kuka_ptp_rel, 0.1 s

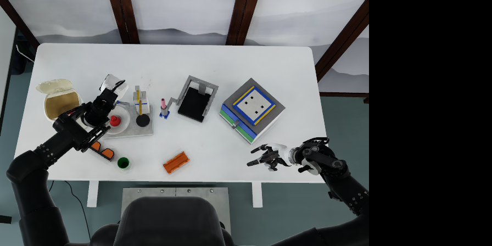R joints 102 -67 -46 96 -1 19 -20, 318 -276 159, 8 95 -30, 60 -29 -75, 90, tips -54 103 180, -55 208 187, -61 125 142, -81 131 131, -100 135 121. L joints -77 24 -6 -64 101 -30 19, 551 197 136, 0 -1 -100, 93 -36 0, 21, tips 44 111 194, 51 162 206, 49 121 147, 71 121 140, 92 120 134. Camera 59 -41 1165, 36 -1 -93, 0 -100 1

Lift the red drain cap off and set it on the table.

L: PTP_REL {A1 1.91, A2 0.62, A3 -2.55, A4 -0.99, A5 -1.74, A6 0.58, A7 1.14}
L: GRIP(20.2)
